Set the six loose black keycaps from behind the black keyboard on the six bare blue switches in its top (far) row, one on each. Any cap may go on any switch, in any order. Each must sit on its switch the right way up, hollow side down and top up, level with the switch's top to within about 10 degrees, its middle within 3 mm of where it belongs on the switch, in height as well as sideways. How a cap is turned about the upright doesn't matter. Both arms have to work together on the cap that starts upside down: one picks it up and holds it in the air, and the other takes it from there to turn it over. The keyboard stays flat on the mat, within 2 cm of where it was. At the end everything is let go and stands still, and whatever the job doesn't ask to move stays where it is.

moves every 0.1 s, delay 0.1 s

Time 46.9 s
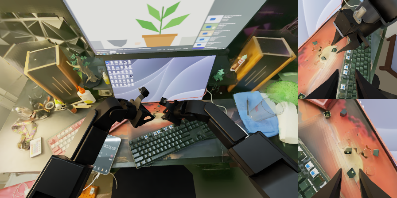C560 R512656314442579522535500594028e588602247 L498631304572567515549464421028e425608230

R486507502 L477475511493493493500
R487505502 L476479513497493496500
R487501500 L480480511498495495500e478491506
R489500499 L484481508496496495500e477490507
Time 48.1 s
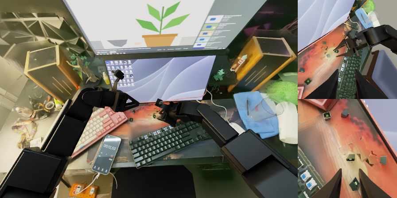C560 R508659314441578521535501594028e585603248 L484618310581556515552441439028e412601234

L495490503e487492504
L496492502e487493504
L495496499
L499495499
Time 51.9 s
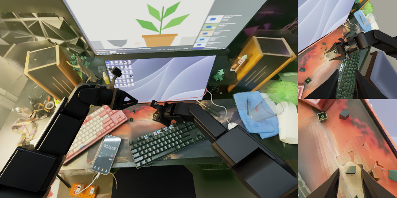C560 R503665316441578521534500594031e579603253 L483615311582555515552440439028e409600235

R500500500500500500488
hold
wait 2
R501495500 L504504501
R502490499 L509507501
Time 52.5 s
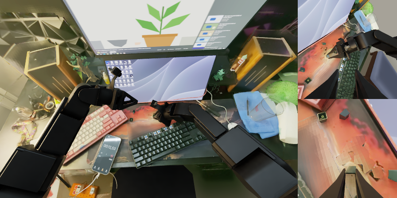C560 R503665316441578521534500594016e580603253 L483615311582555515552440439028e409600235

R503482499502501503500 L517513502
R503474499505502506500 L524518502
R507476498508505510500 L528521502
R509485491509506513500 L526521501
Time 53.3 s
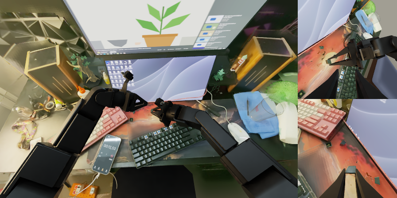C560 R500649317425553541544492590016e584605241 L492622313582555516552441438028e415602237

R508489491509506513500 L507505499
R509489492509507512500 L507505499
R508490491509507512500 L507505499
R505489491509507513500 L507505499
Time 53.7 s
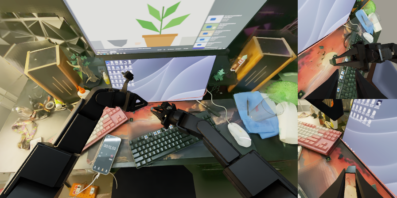C560 R500642316421529554553489584016e584607233 L493622313582555516552441439028e415603237

R503489491509507513500 L505504499
R501488491509506514500 L502503500
R498489490508506514500
R500493492506506512500
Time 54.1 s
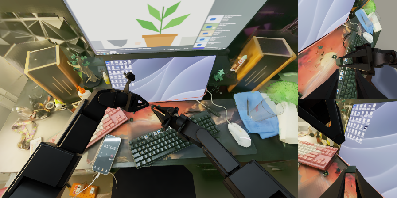C560 R500634315422502562562488578016e583608227 L494623313582555515552440439028e417603238

R502500492503504508500
R503502493502504506500
R503500494503504506500
R501501493502504507500
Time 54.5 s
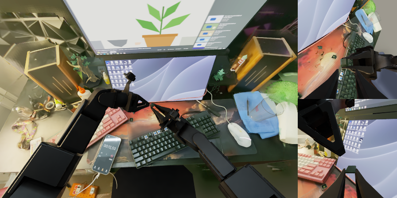C560 R500630314426487566567490574016e580609225 L494623313582555515552440439028e417603238

R502501493502504507500
R503502493502504506500
R503502494501504505500
R502505494500502503500
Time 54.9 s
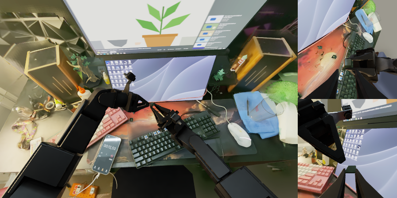C560 R499627313430475567571492570016e577610224 L494623313582555515552440439028e417603238

R502506495
R503508495
R503506496
R503505496
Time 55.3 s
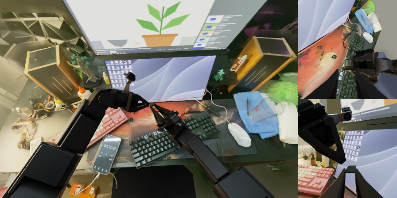C560 R499627313431473567571493570016e576610223 L494623313582555515552440439028e417603238

R503505496
R502505496
R501503497
hold
hold
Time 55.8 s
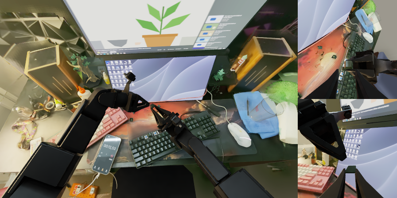C560 R500628312432474568572493569016e576610222 L494623313582555515552440439028e417603238

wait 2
L505502500500499499500
L510503500
L509504499
L507504499499499500500
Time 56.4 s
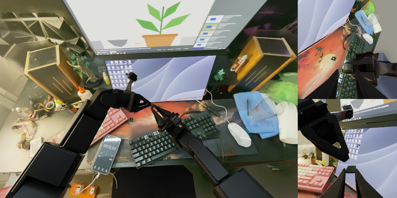C560 R500628312432474568572493569016e576610222 L497624313582554516552440439028e418604238

L504506501
L507504500
L505504499
L504504500
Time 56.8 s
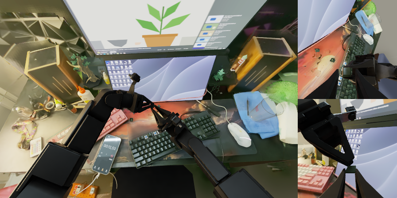C560 R500628312432474568572493569016e576610222 L499625314582555517552440440028e420605238

L504505501
L505504500
L502502500
hold
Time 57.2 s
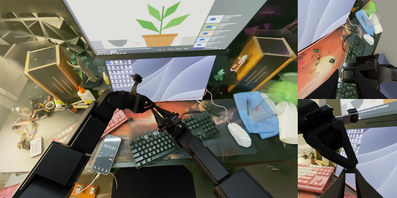C560 R500628312432474568572493569016e576610222 L501627314582555517552439440028e422605239

hold
hold
L499500500500500500483
L499500500500500500483
L499500500500500500492
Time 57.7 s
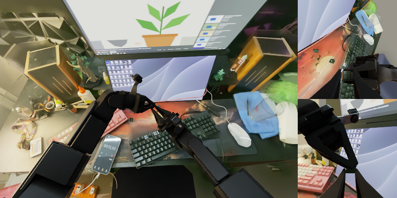C560 R500628312432474568572493569016e576610222 L501627314582555517552439440017e422605239

hold
hold
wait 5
R500501500500500499516
R500501500500500499516
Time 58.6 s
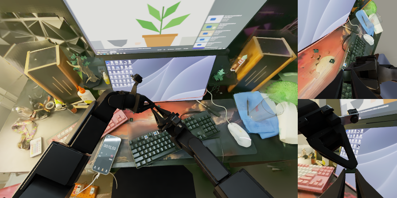C560 R500628312432474568572493569019e576610222 L501627314582555517552439440013e422605239

R500500500500500500510
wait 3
R503501497 L499498501
R507503494 L498497502
R510504491 L497494504
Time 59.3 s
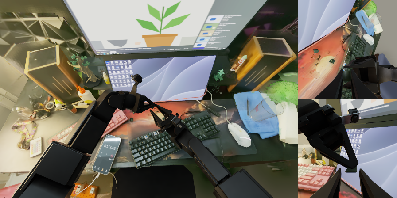C560 R500629311432475568572494569031e576610221 L501627314582555516552440440013e422605239

R512504491 L496492505
R518501489499497499500 L496495501503501502500
R523499488498494499500 L495498498505503504500
R525492493496490500500 L496506490510505507500
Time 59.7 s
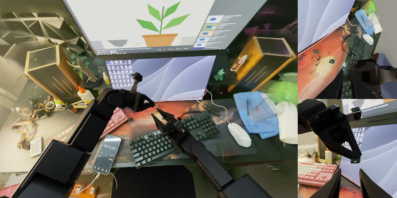C560 R503630307430475567570496571031e579609219 L500625314582555516552440439013e421605239

R520486498494486500500 L499514483514507509500
R519480503496484500500 L503518476513509509500
R519476506497484501500 L503522472512509510500
R517475510498483500500 L503521473512508510500
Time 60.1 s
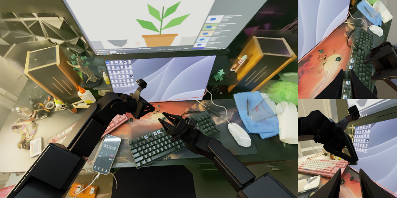C560 R509627302418480554554509584031e591605221 L501631310575562520552462424013e419604237

R516477507497483500500 L503519474512508509500
R516480506496483500500 L504519473512509509500
R516483504495483499500 L503519473513509509500
R517485505495484499500 L504519473512508508500
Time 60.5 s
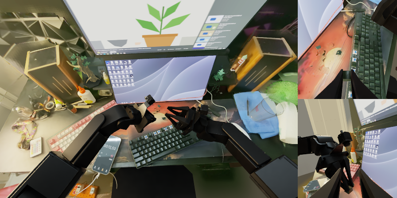C560 R513617302408479534530518594031e600599231 L502639302568569526547486413013e417604233

R518487506495484499500 L504519473511508508500
R513495507497491498500 L503511481506505505500
R514494508497491497500 L502510488503503503500
R513491501494487499500 L502513494505503503500
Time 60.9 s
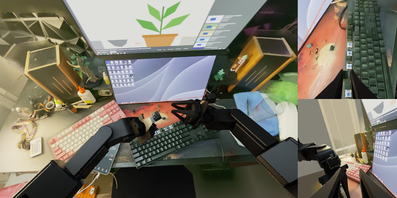C560 R517612302404479516510525596031e605594241 L504646295563572529540502408013e416604230

R515493508498491497500 L502514492502502502500
R514494510498494498500 L501515494
R511496503496493498500 L500516497
R511498504498493497500 L501516497
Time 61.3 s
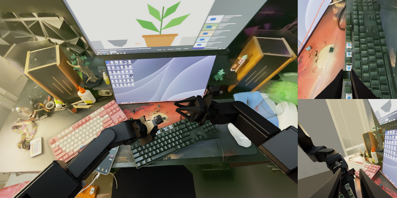C560 R520608302403478504497532595031e607590248 L505648295563571531537507408013e417604230

R512496506499494498500e511480523 L502513499
R510496507499496498500e511480522 L504510499
R511496505499495497500 L505510499
R511495505498495498500 L506509500
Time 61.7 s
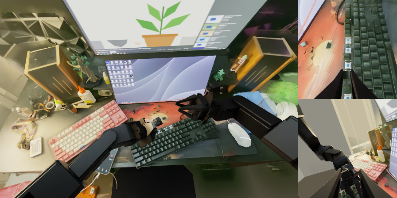C560 R521606301403478495488535593031e609585255 L505653294562572530538506408013e417605230

R509498505499496498500 L505507501
R509500506500499497500 L505503501
R507501506e507489507 L504501501
R507500504e507490507 L504501500
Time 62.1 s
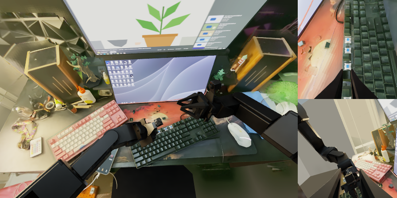C560 R522605301403476492483537591031e609583258 L505655294562572530538506408013e418605230

R507498505502500497500 L504501500
R506498505 L504501500
R505498504 L503500500
R503499502
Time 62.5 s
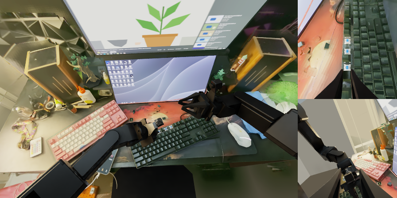C560 R524605302403478492484537591031e610582259 L506655294563572530538506408013e418605230

hold
hold
hold
hold
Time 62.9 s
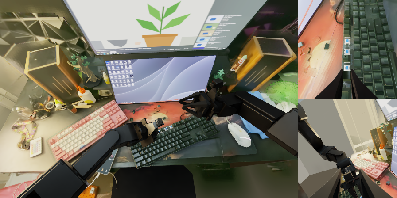C560 R524605303403479492485537592031e611581259 L506655294563572530538506408013e419605231

hold
L502502500
L504503501500500501500
L506505502
L506504502
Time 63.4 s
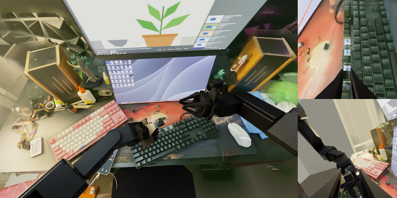C560 R524605303403479492485537592031e611581259 L507655295562572530538506408013e419605231

L503504501500500501500
L502505501
L504505502
L504504501
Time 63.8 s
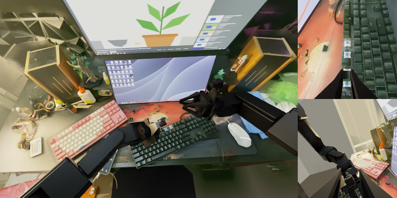C560 R524605303403479492485537592031e611581259 L509657295561573530538507408013e421606232

L502505500
L501506500
L500505500
hold
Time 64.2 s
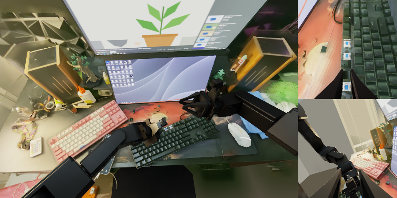C560 R524605303403479492485537592031e611581259 L510659296561573530538507408013e422606233

hold
hold
L500500500500500500505
L500500500500500500505
hold
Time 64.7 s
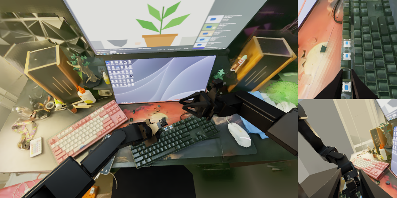C560 R524605303403479492485537592031e611581259 L510659296561573530538507408015e422606233

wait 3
L500499500
L500497500
L500495501
L500493501
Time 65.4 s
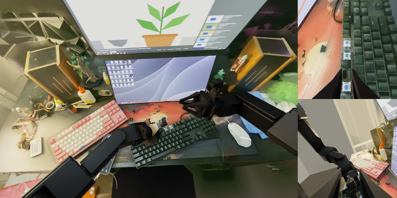C560 R524605303403479492485537592031e611581259 L509659296561573530538507408016e422606233

L500491501
L500488501
L500484501
L499484501
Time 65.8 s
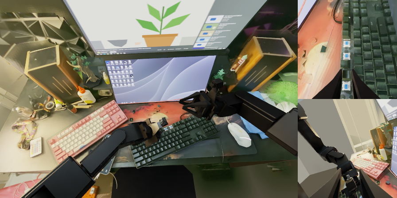C560 R524605303403479492485537592031e611581259 L510658295560574530537507408016e422606233

L492482504500502503500
L485481506499504506500
L475482516500506510513
L464490520499507514513
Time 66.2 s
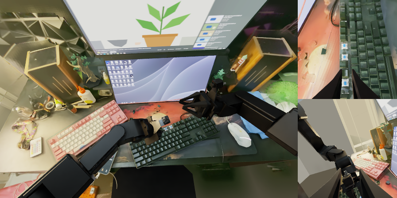C560 R524605303403479492485537592031e611581259 L509652295557579524532505405019e421605236

L460494522499507516507
L461497519498507516500
L463498517497507516500
L461502515496507517500
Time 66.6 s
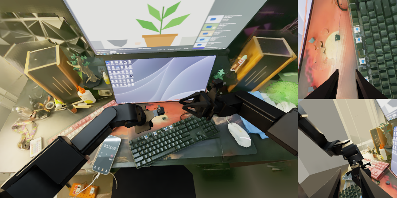C560 R524605303403479492485537592031e611581259 L497648302542589515520508402028e417600247

L461502516496507516500
L460502516495507517500
L459502516495507518500
L461502516496507517500
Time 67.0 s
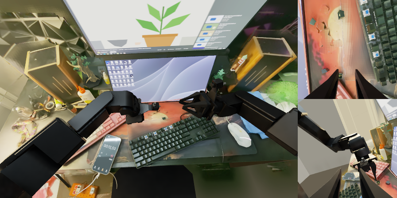C560 R524605303403479492485537592031e611581259 L485647308522597505506504400028e414595258

L472503509497503510500
L476509507498501508500
L475512504497503509500e491484516
L478511503497502508500e491483516
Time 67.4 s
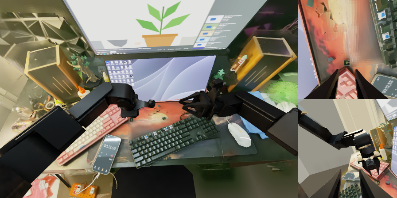C560 R524605303403479492485537592031e611581259 L478648311509600501498501400028e414590265

L481509505499500505500
L487514500
L489516498
L491513497
